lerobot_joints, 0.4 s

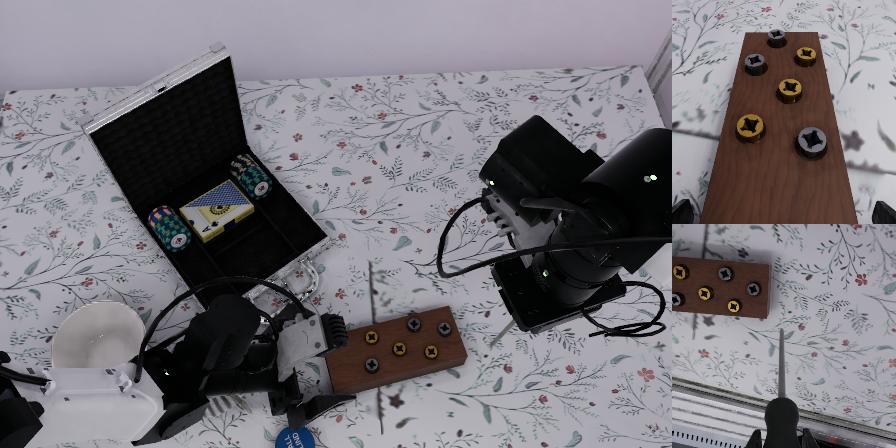R joints 37 97 100 -89 -1 19, 247 -207 219, 5 4 -100, 31 -95 -3, 23. L joints -50 116 49 34 25 15, 257 -8 36, 18 -85 -49, -98 -21 0, 93. Camera 17 -18 811, 50 1 -87, -3 -100 -2
{"right_j1.pos": 37.1, "right_j2.pos": 97.2, "right_j3.pos": 99.8, "right_j4.pos": -88.6, "right_j5.pos": -1.0, "right_j6.pos": 19.2, "right_grip.pos": 24, "left_j1.pos": -49.6, "left_j2.pos": 116.5, "left_j3.pos": 48.8, "left_j4.pos": 34.4, "left_j5.pos": 25.0, "left_j6.pos": 14.9, "left_grip.pos": 99}

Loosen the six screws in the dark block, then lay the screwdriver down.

{"right_j1.pos": 29.4, "right_j2.pos": 101.3, "right_j3.pos": 96.8, "right_j4.pos": -95.1, "right_j5.pos": -5.5, "right_j6.pos": 21.8, "right_grip.pos": 21, "left_j1.pos": -49.6, "left_j2.pos": 116.5, "left_j3.pos": 48.8, "left_j4.pos": 34.4, "left_j5.pos": 25.0, "left_j6.pos": 14.9, "left_grip.pos": 100}
